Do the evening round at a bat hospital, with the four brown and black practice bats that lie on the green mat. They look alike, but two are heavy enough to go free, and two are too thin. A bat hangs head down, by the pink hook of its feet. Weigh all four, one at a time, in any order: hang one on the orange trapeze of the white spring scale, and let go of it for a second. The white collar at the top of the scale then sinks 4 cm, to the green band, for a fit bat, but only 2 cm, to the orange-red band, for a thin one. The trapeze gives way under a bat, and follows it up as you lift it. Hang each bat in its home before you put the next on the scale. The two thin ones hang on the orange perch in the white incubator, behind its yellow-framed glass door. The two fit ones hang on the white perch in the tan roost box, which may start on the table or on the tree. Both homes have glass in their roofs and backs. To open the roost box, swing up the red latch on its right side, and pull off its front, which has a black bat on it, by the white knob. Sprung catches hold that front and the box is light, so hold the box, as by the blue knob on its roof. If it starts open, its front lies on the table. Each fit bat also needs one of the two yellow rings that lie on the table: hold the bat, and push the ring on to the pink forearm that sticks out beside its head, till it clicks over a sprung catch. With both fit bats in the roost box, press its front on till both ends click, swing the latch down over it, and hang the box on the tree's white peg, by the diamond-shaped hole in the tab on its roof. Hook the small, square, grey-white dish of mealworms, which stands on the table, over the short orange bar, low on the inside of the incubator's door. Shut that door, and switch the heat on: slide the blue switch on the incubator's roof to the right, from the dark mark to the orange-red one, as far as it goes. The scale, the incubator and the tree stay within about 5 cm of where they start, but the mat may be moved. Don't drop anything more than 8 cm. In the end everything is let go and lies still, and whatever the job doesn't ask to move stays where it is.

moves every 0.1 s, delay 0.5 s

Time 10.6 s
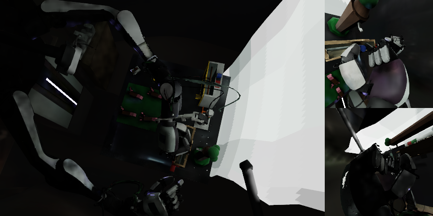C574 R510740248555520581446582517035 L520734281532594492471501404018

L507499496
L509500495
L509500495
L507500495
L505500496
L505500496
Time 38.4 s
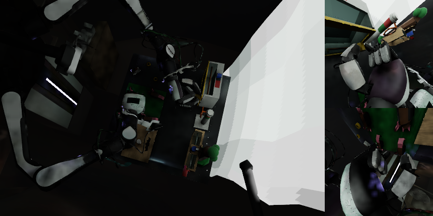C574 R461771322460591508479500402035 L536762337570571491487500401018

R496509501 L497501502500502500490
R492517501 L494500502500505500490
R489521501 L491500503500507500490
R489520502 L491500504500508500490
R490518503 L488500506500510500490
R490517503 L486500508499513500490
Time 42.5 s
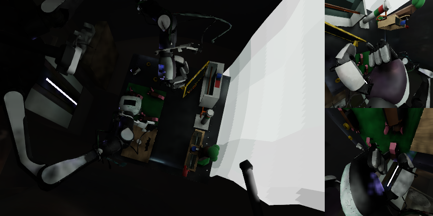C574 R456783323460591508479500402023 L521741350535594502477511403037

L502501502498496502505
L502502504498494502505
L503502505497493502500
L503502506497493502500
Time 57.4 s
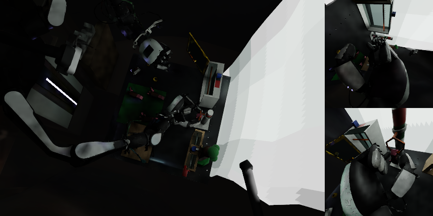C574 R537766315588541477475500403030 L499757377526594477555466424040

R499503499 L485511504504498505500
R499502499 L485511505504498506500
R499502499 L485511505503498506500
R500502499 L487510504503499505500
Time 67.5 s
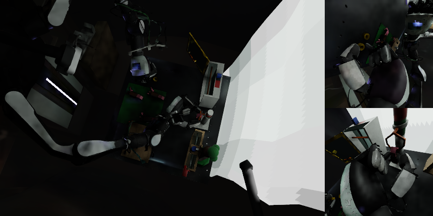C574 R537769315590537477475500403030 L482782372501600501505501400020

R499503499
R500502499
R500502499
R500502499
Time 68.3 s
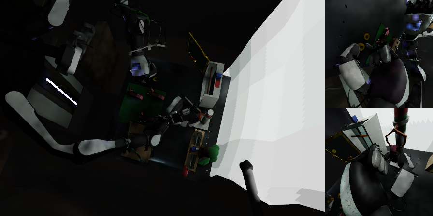C574 R536770315590537477475500403023 L482782372501600501505501400020

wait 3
L501486499499498502500
L502471498498496504500
L509473496495492506500
L513483496493487508500
R500492500 L513492495493486511500
R500484500 L511495493493487512500
R499479499 L512495490492487512500
R500475499 L511495489491487512500
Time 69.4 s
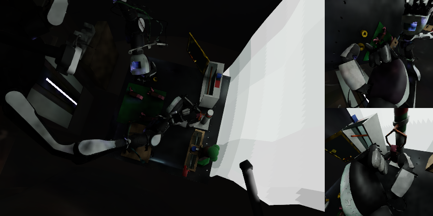C574 R536770315590537477475500403023 L482776371494600499509499400020

R500475498 L511494488491488512500
R500475498 L511494488491488513500
R496480499 L512492487490488513500
R493484500 L512491487489489512500
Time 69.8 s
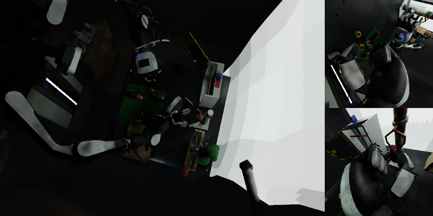C574 R536768315589538476474499403023 L485772369479597486528493404020

R489492501 L513490487489489512500
R486495502 L513489487489489513500
R480498504 L514487486489490512500
R475499506 L514486486488490512500
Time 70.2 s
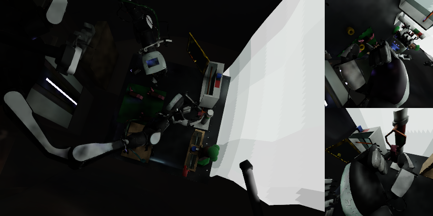C574 R536761315589538476474499403023 L488770365465589470547488412020

R468499509502499501490 L514485486488490512500
R464497510504498500490 L514485487489491511500
R473498507504498500490 L510490491492494507500
R473495506509498500490 L510490493493495506500
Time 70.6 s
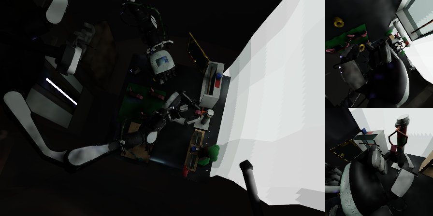C574 R532757316590537476474499403023 L493766360456576451562487423020

R468491507512497499490 L510488492491494509500
R468489508513497499490 L511488492491494508500
R467487505515499498490 L513485491490494509500
R466484501518501498490 L515481489487493511500
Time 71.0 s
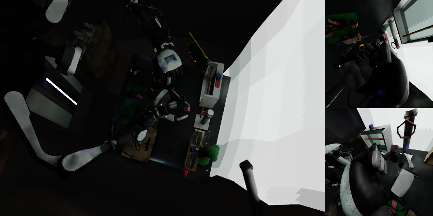C574 R521757320590537478476501403023 L497760355453559435574486434020

R470484498520502498490 L519478489486492511500
R476485495520503498490 L519478490486492511500
R485487493519505498490 L519477490485492511500
R491487493519506497490 L518477491485493511500
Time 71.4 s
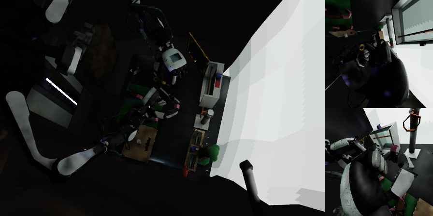C574 R510755323591538486479516404023 L500756352452545425581489442020

R496491497512503498490 L511486494491496506500
R499492502510503499490 L506490489494498504500
R501491503511505499490 L502491484494498505500
R501490503512505499490 L501490483494498505500
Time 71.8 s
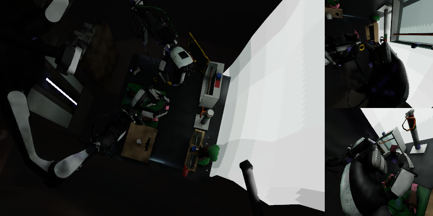C574 R500750322592539493476541412023 L507747348456522413588493453020

R500493505508502499490 L500494489496499503500
R501494505506502499490 L497498490
R502494504505503499490 L496500490
R502494503506503499490 L495499489
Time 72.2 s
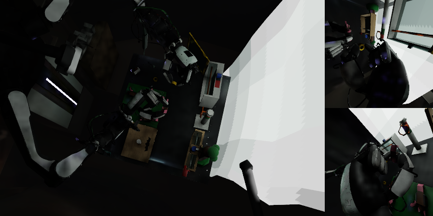C574 R499747319592538493471555422023 L511741345460506409591496460020

R501494503505503500490 L495499490
R501495503505503500490 L496499490
R501495504505502499490 L496499491
R501495504505502499490 L496498491
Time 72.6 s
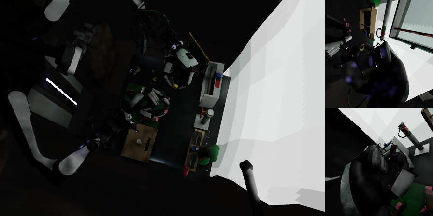C574 R500745319592538492467563429023 L511739341462501408592496462019

R501496503503501499490 L497499494
R500496503 L498499496
R500497502 L500499498
R500497501
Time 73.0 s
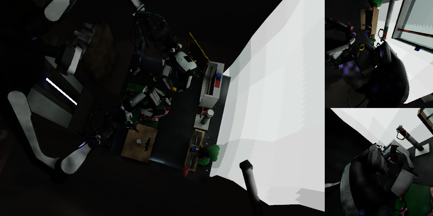C574 R501744319591539490464567435023 L510739338462501408592496462019

R499497501
R499497501
R500497501
R500497501
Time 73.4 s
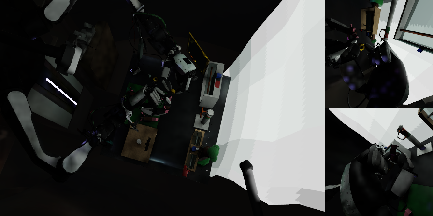C574 R501743320591540490463569438023 L509739336461501408592496461019

R500497501
R500497501
R499498501
R499498501
R500498501
R500498501
R499498501 L499505500
R499498500 L500509500501500499500
R499498500 L499508500
R500497500 L500508501
R500498501 L501508501
R499498501 L501509501
R499498501 L500510501
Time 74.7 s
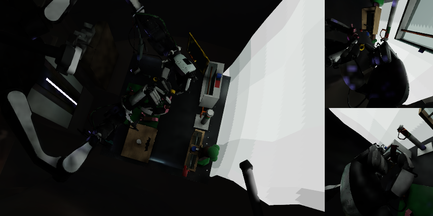C574 R501743320591539490463569438023 L509740336461500408592496461019

R500498500 L500510501
R500498500 L500510501
R499497501 L501506501
R499498501 L501504501
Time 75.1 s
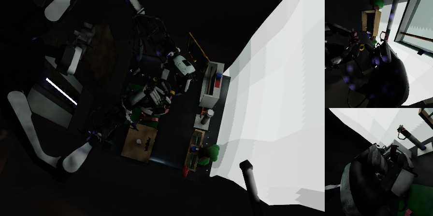C574 R501743320591539490463569438023 L509742335461501408592496461019

R500498500 L501502501
R500498500 L500502501
R499498500 L500502502
R499498501 L500502502
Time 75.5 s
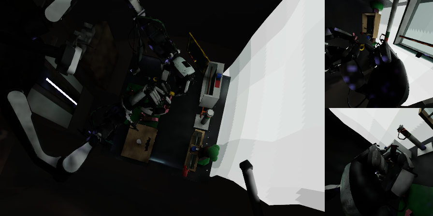C574 R501743320591539490463569438023 L508745335461501408592496461019

R500498501 L500502501
R500498501
R499498500 L501501501
R499498500 L500501501
R500498501 L500501501
R500498501
R499498501 L501501501
R499498500 L500502500
R500498501 L498502497
R500498500 L497501496
R499498500 L497501495
R499498500 L497501495
R499498501 L497501494501500500500
R500498501 L496501493
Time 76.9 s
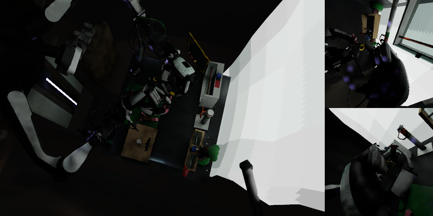C574 R501743320591539490463569438023 L509745335461501408592496461019

R500497501 L495500492
R499497502 L494500490
R499497502 L494501490
R499497502 L493501489
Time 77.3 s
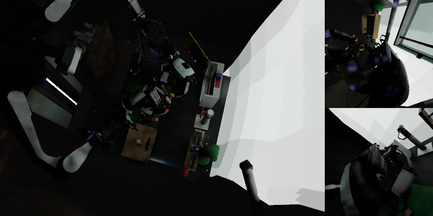C574 R501743320591539490463569438023 L508746334462502408592496462019

R499497502 L494501490
R499497502 L494501490
R500497501 L494501490
R499497502 L494501492
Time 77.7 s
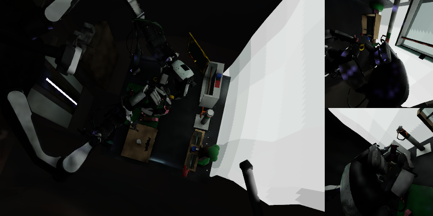C574 R502743320591540489463569438023 L508746332462502407593496462019

R499497504 L494501494
R499497504 L495501498
R499497504 L497502501
R499497505 L497502502
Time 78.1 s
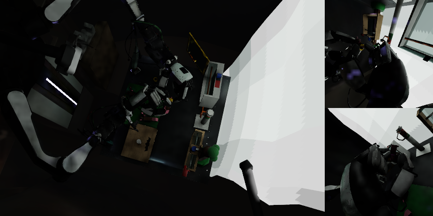C574 R502743319591539488462569438023 L507746329463502407593496463019

R499498504 L498502503
R499498504 L500501505
R499499503 L500502505
R500499502 L500503504
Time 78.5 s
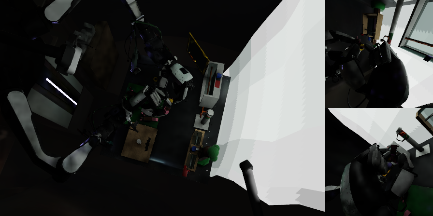C574 R502743319591539488463569438023 L507745328463502407593496463019

L500502503
L500502502
L500502501
L500502501
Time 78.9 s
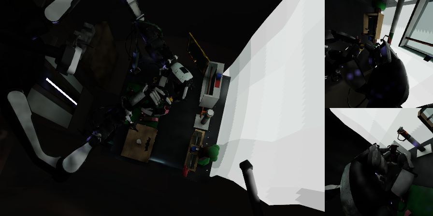C574 R501743319592538489463569438023 L507745329462501408592496462019

L500502501
L500502501
L499502501
L499502501
L499502501
L500502501
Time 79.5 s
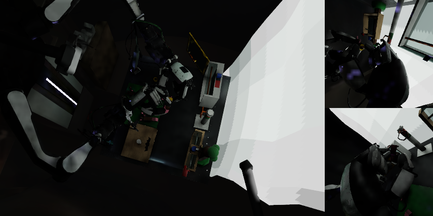C574 R502743320592539489464569438023 L507745330462501408592496462019

L500502501
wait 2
L500501500500500500518
L501500500500500500518
L500500500501500500512
L501499500500500500508
L501499500500500500506
L501499500500500500505
L504499508500500499505
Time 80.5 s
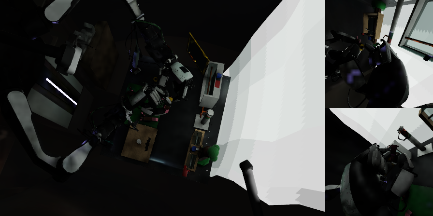C574 R502742320592539490464569438023 L506745330461501408592496461022

L508498515
R499497496498495497490 L511499520
R498493493496489493490 L513499524
R497494487492487492490 L512499528501500497500
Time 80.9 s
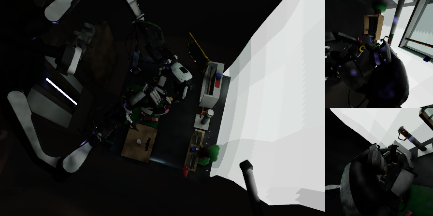C574 R502742320592539490464569438023 L506746330461502408592497461028

R498497480490488493490 L511499532502502495500
R500499478488488494490 L502499524504505489500
R502499477487488495490 L493499513504508485500
R507498472485489497490 L484498505503511485500
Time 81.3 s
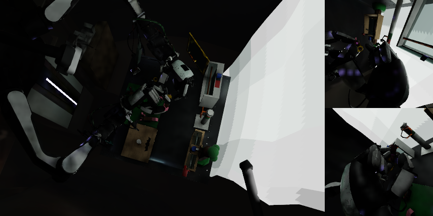C574 R501741322593537497470571436023 L507745333459501409591497459029

R510496469484490497490 L480500501504512485500
R515496461482494499490 L479501501503513486500
R518499457482497501490 L479500502502513486500
R519502457481499503490 L481500502502513486500
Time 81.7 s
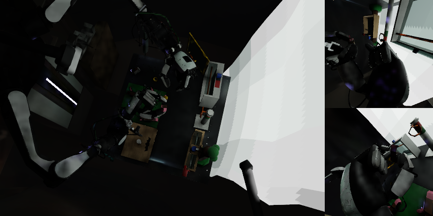C574 R498741319594531514490565424023 L509745343455509411588490454029

R519505460481500505490 L481501502503514487500
R520508465482502505490 L483501501503514487500
R521510469482503505490 L485500499502514487500
R522511473483504506490 L488499498502513487500
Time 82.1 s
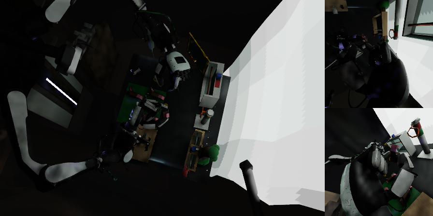C574 R501742311591535523504548413023 L500746343442524422574476438029

R524511475483505506490 L489500498503513487500
R526507471484508505490 L491501497503514488500
R526505470485510504490 L494502497503514488500
R518501479491507501490 L499500496501508492500
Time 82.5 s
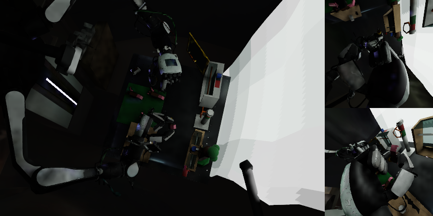C574 R507746299586549515502526404023 L491748344433539437554468422029

R509498491497503499490 L500502497502507492506
R503498498 L500506499504510489506
L501510499505513488507
R502499499 L503511497505513488507
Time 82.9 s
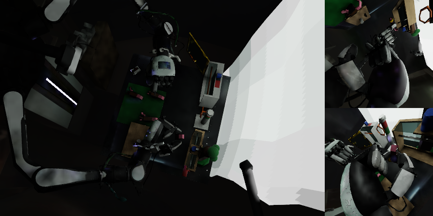C574 R515752289581559497494503400023 L487750344430555454532465412029

R502499498 L505514497506513488508
R501499498 L505515496506513488507
R501499497 L507517496506513488508
R501499497 L508519495507514489507
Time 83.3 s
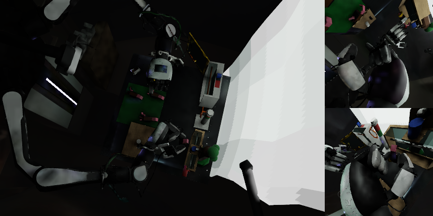C574 R518752285580559491490498401023 L486752344433565465517467407030

R501500498 L509518495507513490506
R501500498 L508515494505511492505
R501499497 L506511495504508494500
R501499497 L504506496502505496500
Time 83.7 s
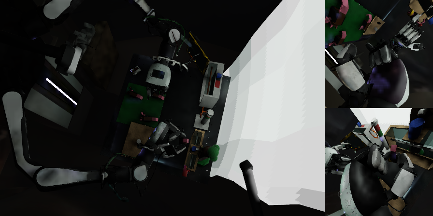C574 R518752286580559491490498400023 L487760345441580486492477403034

R501499498 L504504497502504497500
R501499498 L505504498502504496500
R501499498 L506504498502504496500
R501500498 L505504498502504497500
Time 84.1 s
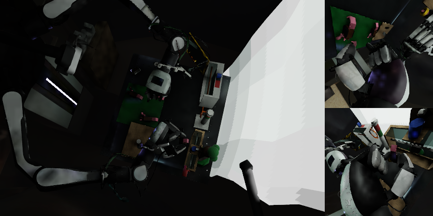C574 R518752286580559491490498400023 L490767345451587504473490404036

R502499498 L505504498502505497500
R501499498 L504504498502505496500
R501499497 L503502497501503498500
R501499497 L501500497
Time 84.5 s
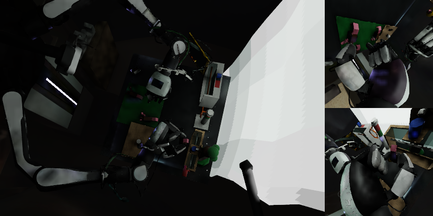C574 R518752286580559491490498400023 L492770345456589511467495406036

R501499498 L501499497
R501499498 L501498498
R501499498 L501498499
R501499498 L501498499
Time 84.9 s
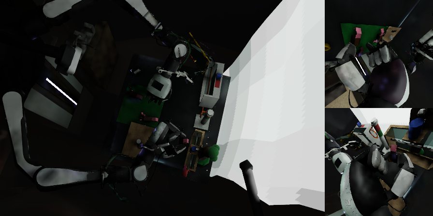C574 R518752286580559491490498401023 L493772345461590517462501408036

R501499498 L501498499
R501500498 L501498499
L501498499
hold
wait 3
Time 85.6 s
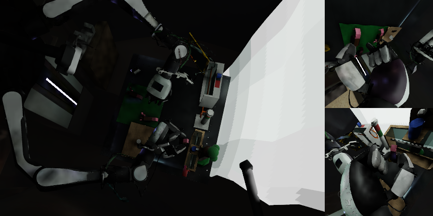C574 R518752286580559491490498401023 L493772344461590517461501408036

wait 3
R507505500499496500490
R514510500499493500490
R518511502500495500490
R517509505501497500490
R515507508
R514505507
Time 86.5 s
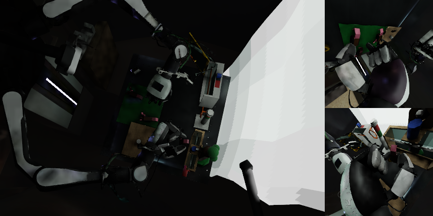C574 R518752285580559491491498400023 L494772344461590517461500408036

R509503506
R507504506
R506504504
R505504503
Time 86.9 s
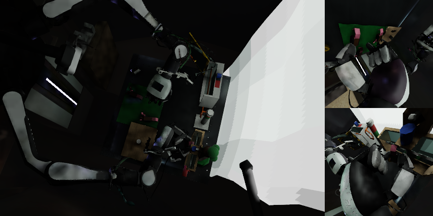C574 R524755283581559495495498400023 L494772344461590517461500408036

R502505503
R500507503
R498508502
R498506502
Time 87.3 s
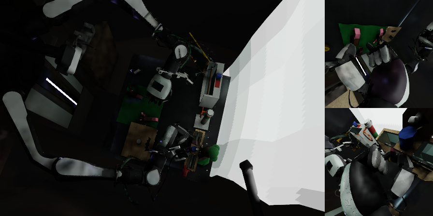C574 R527756284581559496496498400023 L494772344461591517461500408036

R499503501
R499502501
R499502501
R499502502
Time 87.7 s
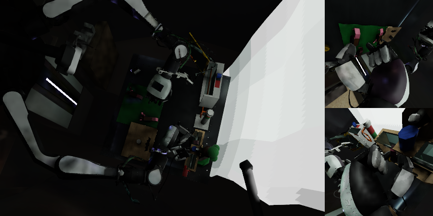C574 R529757285581558496496498400023 L494772344461591517461500408036

R499502502
R499502501
R499502501
R499502501
R499502502
R499502501
R499502501
R499502501
R499502502499499501514 L497509501
R499502501499499501513 L493517503
R499502501500500501510 L490521505
R500501501500500500506 L489522505
R493499502500500500505 L490519503
R486496502500500500505 L490518504
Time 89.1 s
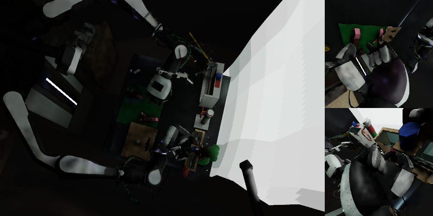C574 R528758285582558496496499400023 L494772344461591516461500408036

R481494501500499501505 L493511503501500500462
R480492497500500501505 L495505501501500500462
R476490495500501500505 L498502500500500500477
R474490496500500500505 L498501500500500501481
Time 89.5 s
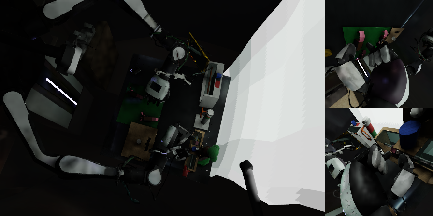C574 R528758285581558495496498400025 L492779345462591516461500408036

R475491496 L498501501500500501481
R480492495 L499501501500500500481
R484493495
R487494496 L499502500
